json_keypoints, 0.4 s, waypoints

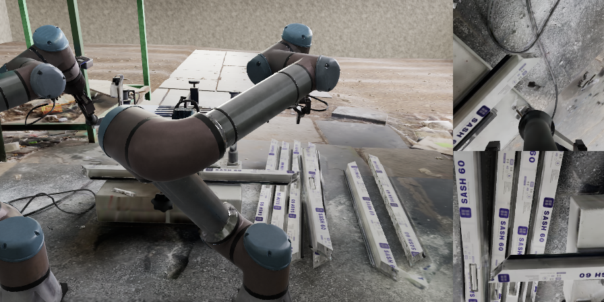R 368 -371 424, 47 1 -88, 2 100 2, 87. L 417 271 444, 65 4 -76, 53 69 49, 62. Camera -765 -224 772, 93 2 -37, 3 -100 1
{"right": {"points": [312.2, -372.4, 529.7, 367.5, -424.9, 422.6, 369.3, -317.5, 424.8]}, "left": {"points": [338.7, 266.4, 535.6, 438.3, 299.5, 464.5, 394.7, 242.9, 424.3]}}

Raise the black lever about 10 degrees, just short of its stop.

{"left": {"points": [339.8, 266.7, 538.9, 424.5, 281.0, 454.0, 410.2, 262.5, 440.9]}}
